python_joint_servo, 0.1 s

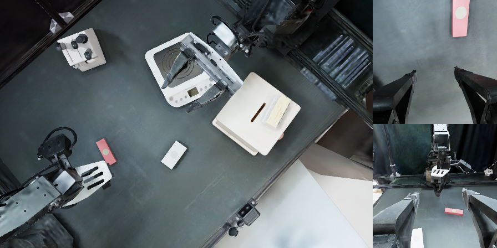R joints 0 -6 63 1 -65 0, -3 -58 222, 0 99 11, 100 0 0, 58. L joints 4 -10 44 0 57 -70, 12 225 74, -1 2 -100, -30 -96 -2, 55. Camera -103 15 717, 10 -9 -99, -70 -71 0
right.servo_j([-0.001, -0.106, 1.103, 0.014, -1.127, -0.002])
right.gripper.move(0.058)
left.servo_j([0.068, -0.182, 0.768, 0.000, 1.002, -1.215])
left.gripper.move(0.055)

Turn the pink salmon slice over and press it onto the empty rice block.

right.servo_j([-0.005, -0.111, 1.097, 0.013, -1.127, -0.004])
left.servo_j([0.118, -0.062, 0.689, 0.000, 0.949, -1.178])
left.gripper.move(0.056)
